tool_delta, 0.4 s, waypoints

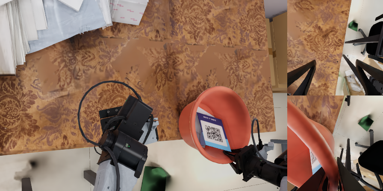R 636 741 -90, -16 95 25, 40 30 -87, 17. L 243 719 -19, 34 94 7, 22 -1 -98, 98. Camera 856, 40 91 11, 91 -41 0

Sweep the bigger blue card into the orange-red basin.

R510436510500510512483 L500500500500500500501
